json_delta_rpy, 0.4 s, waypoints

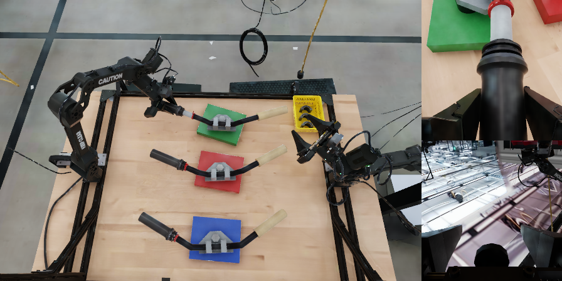R 107 -275 244, 69 69 22, -72 69 8, 80. L 246 166 101, -24 -60 -76, -93 36 1, 32. Camera -303 -1 1036, 41 2 -91, 2 -100 -1

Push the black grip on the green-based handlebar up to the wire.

{"right": {"position": {"x": 0.2, "y": -0.3, "z": 0.2}, "rotation": {"roll": 0.0, "pitch": 0.0, "yaw": -0.1}}, "left": {"position": {"x": -3.7, "y": -7.5, "z": 4.8}, "rotation": {"roll": 0.2, "pitch": 0.1, "yaw": 0.2}, "grip": 0.00}}
